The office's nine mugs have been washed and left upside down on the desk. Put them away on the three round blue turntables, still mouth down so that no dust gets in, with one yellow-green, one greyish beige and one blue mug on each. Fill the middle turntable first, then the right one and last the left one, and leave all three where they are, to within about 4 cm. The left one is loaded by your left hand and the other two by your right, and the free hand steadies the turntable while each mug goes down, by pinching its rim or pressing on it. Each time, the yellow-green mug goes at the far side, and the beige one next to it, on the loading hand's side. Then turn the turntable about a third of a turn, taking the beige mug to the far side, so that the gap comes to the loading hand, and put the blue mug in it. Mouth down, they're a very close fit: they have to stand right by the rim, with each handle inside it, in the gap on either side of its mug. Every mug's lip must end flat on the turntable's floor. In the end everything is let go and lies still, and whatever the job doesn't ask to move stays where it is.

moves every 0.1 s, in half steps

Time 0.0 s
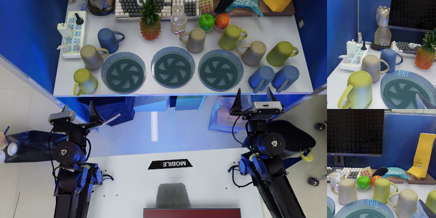C571 R577665323497485599600492501088 L429674312489506599598484512088

R503504521493494499500 L518508516496506502460
R503506540485488500500 L538518529495510503460
R497512570477474502500 L561530551495514504460
R496514590472466502500 L574534565495514504460
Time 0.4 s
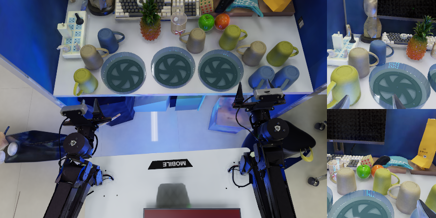C571 R580669334491501600599492509088 L438681319498513599599487504034

R496518605470462501500 L582536572498514505460
R496516610472462497500 L585532573502512504475
R499520611472464493500 L588530574505512502495
R501524610473466490500 L588526574504512500500
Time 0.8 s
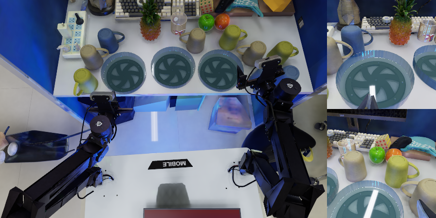C571 R581675356470524593595496531088 L456693333508521597600492494000

R505532610472468487500 L589520578506512499500
R506540608469468486500 L589524578504512500500
R505542606468468484500 L590532575503514501500
R506544603468466484500 L594536573501516502500
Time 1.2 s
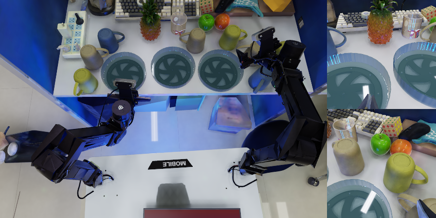C571 R583682379457545579587496550088 L473701348516523596599494485000

R505546601467466482500 L594540569500516504500
R504548598467466482500 L591542568498516505500
R503548591469468481500 L572536555496516506500
R500550586468466479500 L554532539496516506500
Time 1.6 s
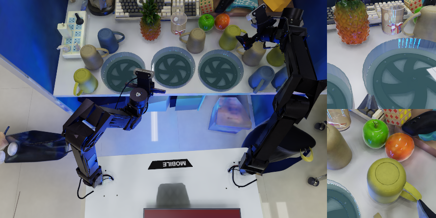C571 R586691402451564559575496566088 L489710360525526593597496475000

R499544560471472480500 L527520520498510505500
R497540530475476483500 L508508507
R495520504483486492500
R493510486488494499500
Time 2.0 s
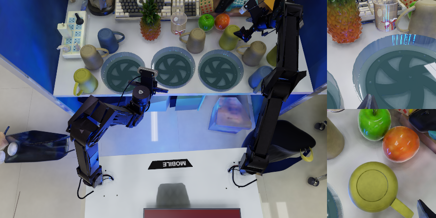C571 R585697410451575544565498576088 L491712362527528592596498473000

R497496488 L501496502
R498494496
R498496496
R498496496
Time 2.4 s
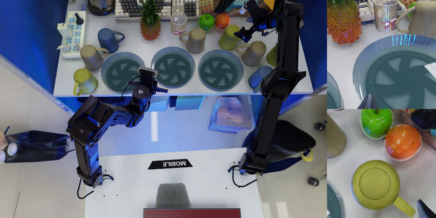C571 R585697409451576543565499576088 L491712362527528592596498472000

R498498496
hold
hold
R495514504502498504500
R492532511503498505500
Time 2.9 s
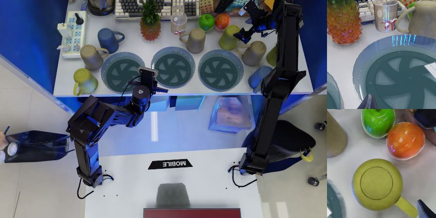C571 R585700409449575542565501576088 L491712362527527592596498472000

R486538518
R482532522505500502500
R478530524505500502500
R475536523
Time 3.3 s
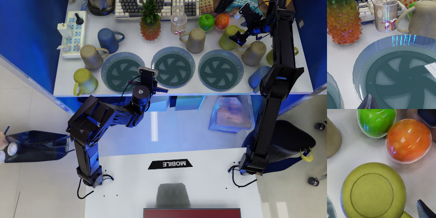C571 R582707412448574543564500577088 L491712362527527592596498472000

R482536517
R488526512
R497510508
R500504504
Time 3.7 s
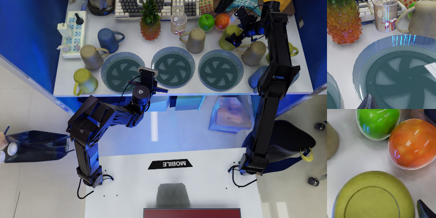C571 R580711413448574543564500577088 L491712362527527592596498472000

R501500502500502500477
R501496502502502499477
R501496502500502500488
R501496502500502500488
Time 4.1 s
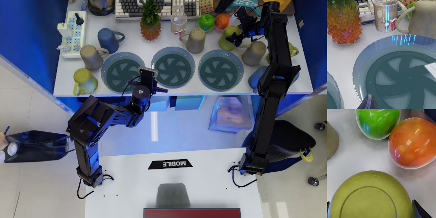C571 R580712413448574543564501577077 L491712362527527592596498472000

R501496502502502499488
R502496504
R502496504
R501496502
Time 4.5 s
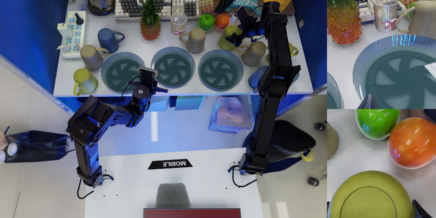C571 R580712413448573543564501577077 L491712362527527592596498472000

R501496502
R501496502
hold
hold
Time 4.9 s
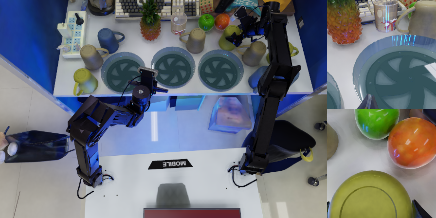C571 R580712413448574544565500576077 L491712362527527592596498472000

hold
hold
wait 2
R499472498 L504512498
R497448499 L506524499
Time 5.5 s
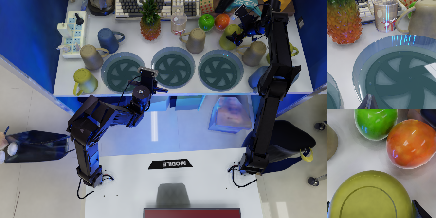C571 R580708414449574545565499576077 L491713362527528592596498472000

R482416486498504501490 L508532498
R470410470495508503490 L506532499499498498500
R444412451495512503490 L503528501
R424410445499514503490 L500530500
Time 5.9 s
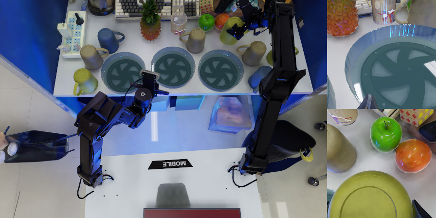C571 R574691407452574546569500573077 L492718362527528592596498472000

R407432447502516504490 L500518500
R401450449500516504490 L499516498
R397470453499518503490 L500518496
R393480455501520502490 L500516496
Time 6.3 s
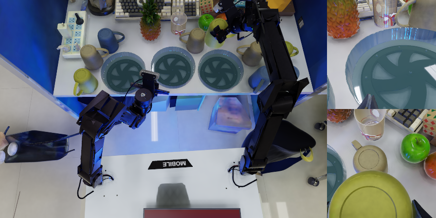C571 R553682395456574550575500566077 L492718362527526593596497473000

R387494460501522502490 L499518494
R385502467501522502490 L499518494
R386518478501524502490 L499516494
R389528484501524502490 L499516494
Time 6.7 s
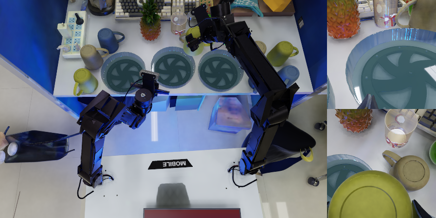C571 R530683387462575555581499558077 L492718362526525593596497473000

R396544495502524504490 L500516496
R403560505502526504490 L500516496
R437570512500524500490 L498514496
R468562517500520500490 L497514495
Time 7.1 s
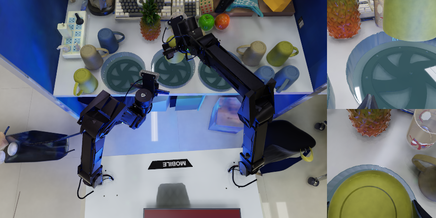C571 R512693385467575558587500549077 L492718362526525593596497474000

R492534517503514501490 L497516495
R502514514503508501490 L500514496
R502504510 L498514496
R500504509 L498514496
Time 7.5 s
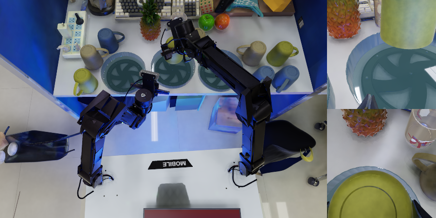C571 R512696386470574560589500545077 L492718362526525593596497474000

R500504509 L499514494
R500504509 L498514496
R501502506 L498514496
R500500504 L498514496
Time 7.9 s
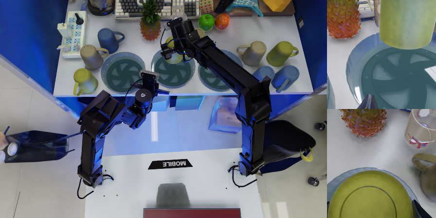C571 R512696387470574560589500545077 L492718362526525593596497474000

L498514496
L498514496
L499514494
L498514496
R499514503 L498514496
R496526506 L497514495
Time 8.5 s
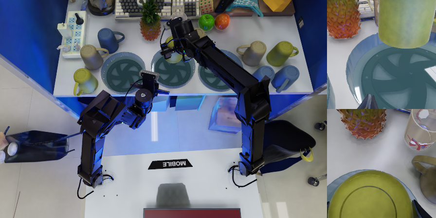C571 R512697388470573561589500545077 L492718362526525593596497474000

R496536506500502500490 L498514496
R500538504 L498514496
R501534506 L498514496
R501532506 L498514496
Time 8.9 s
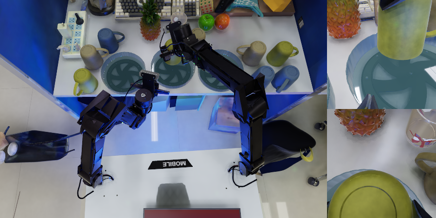C571 R511704389470573561590500544077 L492718362526525593596497474000

R500528504 L498514496
R502526504 L498514496
R501514502 L498514496
R500506500 L498514496
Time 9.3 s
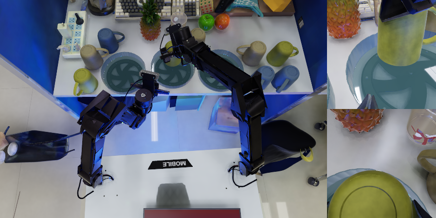C571 R511708390471574561590500544077 L492718362526525593596497474000

L497514495
L497514495
L498514496
L498514496
L498514496
L498514496
R500500500500500500514 L498514496
R500500500500500500511 L498514496
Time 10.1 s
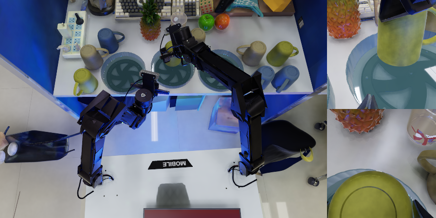C571 R511707390470573561590500544083 L492718362526525593596497474000

R500502500500500500508 L498514496
R501504497 L497514495
R501504497 L497514495
R501504497 L498514496
R506488489 L498514496
R509472481 L497514495
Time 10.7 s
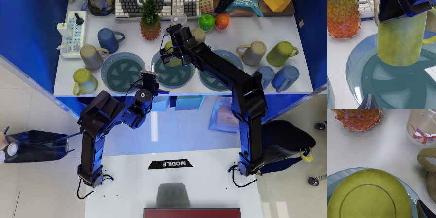C571 R512707389470574561590500544087 L492718362526525593596497474000

R512448474 L497514495
R516436473 L498514496
R532446489496502497500 L498514496
R548460508494502496500 L497514495
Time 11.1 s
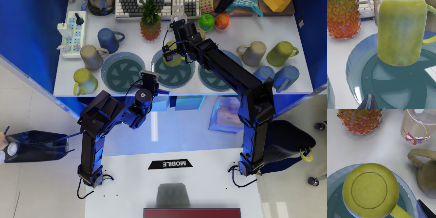C571 R516697386471574561590500543087 L492718362526525593596497474000

R578472534491502495500 L497514495
R595476553489502496500 L498514496
R598492564489500494500 L498514496
R595514562486500493500 L497514495
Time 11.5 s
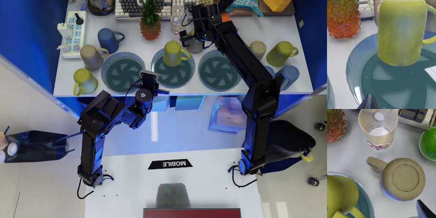C571 R535692399476577558592500539087 L492718362526525593596497474000

R566530546487498495500 L497514495
R542536533488498497500 L498514496
R510524513493496499500 L498514496
R500512500 L498514496
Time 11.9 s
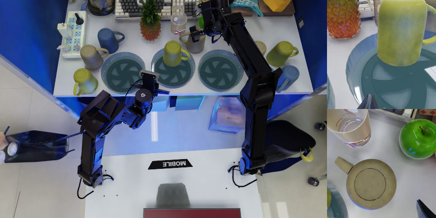C571 R543697405478581554592500538087 L492718362526525593596497474000

R495498498 L497514495
R495498498 L497514495
R495498498 L498514496
R495498498 L498514496
R496498500 L497514495
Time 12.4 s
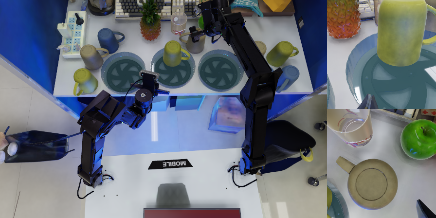C571 R543697405477581554592500539087 L492718362526525593596497474000

R497498499 L498514496
L498514496
L497514495
L497514495
R495516504 L498514496
R491532509 L498514496
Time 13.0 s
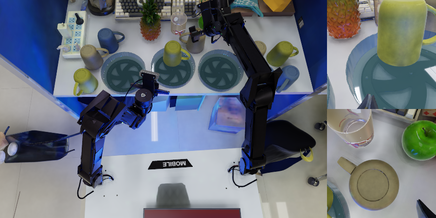C571 R542698405477581554592500540087 L492718362526525593596497474000

R490548516 L497514495
R491556519 L497514495
R494552520 L498514496
R494548520 L498514496
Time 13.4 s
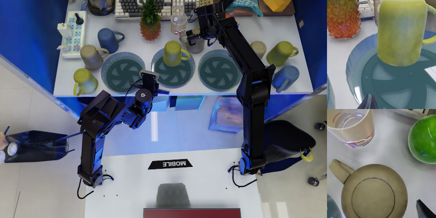C571 R540707408476581553591500540087 L492718362526525593596497474000

R497536517 L497514495
R497528512 L497514495
R500514509 L498514496
R501506506 L498514496
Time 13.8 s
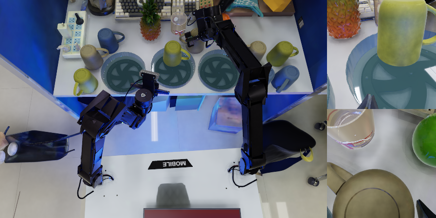C571 R540711409476581553591500541087 L492718362526525593596497474000

R504500503499502498478 L497514495
R505498502499502498478 L497514495
R504500500499502498488 L498514496
R503502501500502500489 L498514496
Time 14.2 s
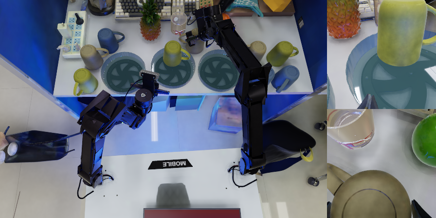C571 R540711409476582553591500541077 L492718362526525593596497474000

R503502501500502500489 L498514496
R503502501500502500489 L497514495
L498514496
L498514496
L497514495
L500514496
R503478501 L498514496
R502454499500498500490 L497514495
